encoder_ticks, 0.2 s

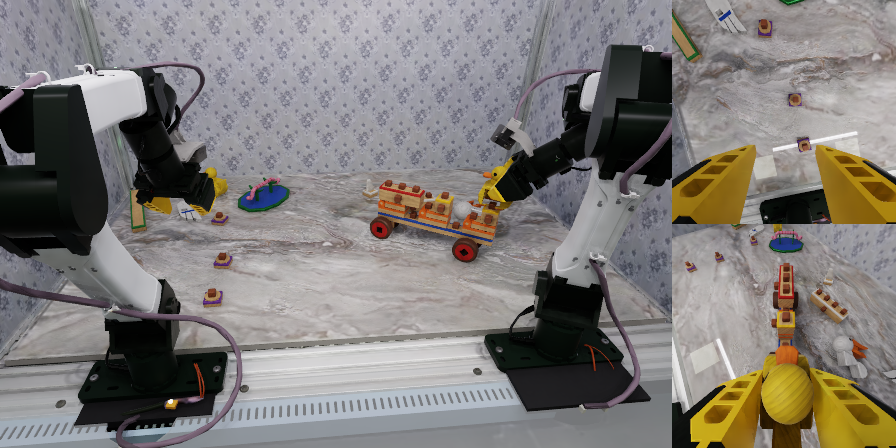R joints -26 76 59 -65 -47 -79, 265 -300 169, 40 61 -68, 84 -55 0, 42. L joints -1 62 57 -64 5 11, 234 290 166, 36 -9 -93, -21 -98 1, 59. Camera -441 78 510, 86 -8 -50, -9 -100 0
1747,2917,2717,1310,1511,1145,42,2040,2755,2702,1320,2108,2171,59

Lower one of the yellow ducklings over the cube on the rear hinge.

1754,2919,2707,1325,1519,1155,0,2040,2755,2702,1320,2108,2171,59
